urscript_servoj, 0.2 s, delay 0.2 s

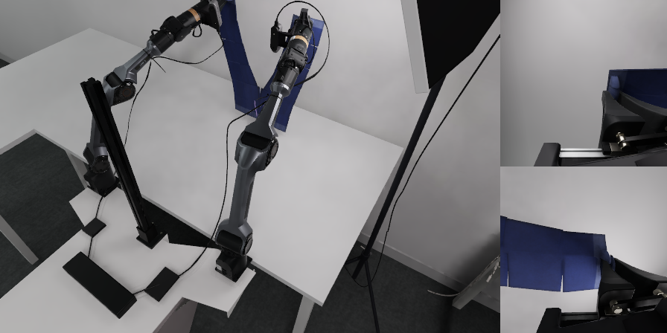R joints 5 113 -139 32 26 -115, 572 -173 530, 94 32 9, -8 -4 100, 12. L joints -20 114 -135 31 16 61, 565 138 534, 96 -18 20, 19 -4 -98, 12. Camera -423 -622 1002, 58 37 -73, 55 -83 1
servoj([0.0860, 1.9750, -2.4190, 0.5531, 0.4472, -2.0086]) # right
rq_move(224) # right
servoj([-0.3485, 1.9868, -2.3617, 0.5472, 0.2727, 1.0614]) # left
rq_move(225) # left

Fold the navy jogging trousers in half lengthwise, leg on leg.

servoj([0.0860, 1.9750, -2.4190, 0.5531, 0.4472, -2.0094]) # right
rq_move(255) # right
servoj([-0.3463, 1.9931, -2.3717, 0.5086, 0.2821, 1.1004]) # left
rq_move(255) # left
